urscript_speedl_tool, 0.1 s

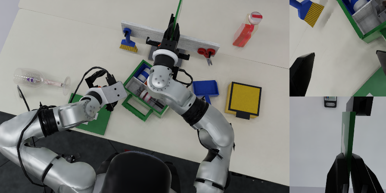R 77 657 361, 27 14 95, -96 2 27, 4. L -106 830 257, 34 71 62, 39 50 -77, 81. Camera 940, 0 97 26, 100 0 0

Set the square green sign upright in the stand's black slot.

speedl(in_tool([0.010, -0.021, 0.006, 0.06, 0.00, -0.02]), a=5) # right
rq_move(255) # right
speedl(in_tool([0.000, 0.000, 0.000, 0.00, 0.00, 0.00]), a=5) # left
rq_move(0) # left
